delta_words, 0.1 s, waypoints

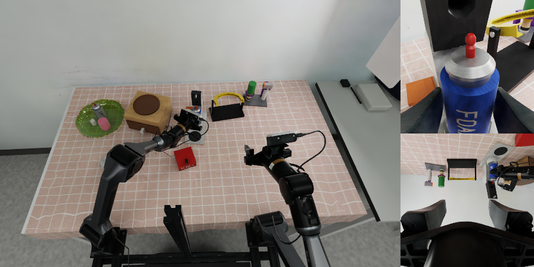R 195 640 375, -17 55 82, -98 0 -20, 71. L -21 856 673, 47 33 82, 87 0 -50, 46. Camera 950, 0 83 55, 100 0 0

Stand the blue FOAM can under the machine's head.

R up 1 near 1 tipaway 0 open 1 L down 2 tipaway 1 close 12
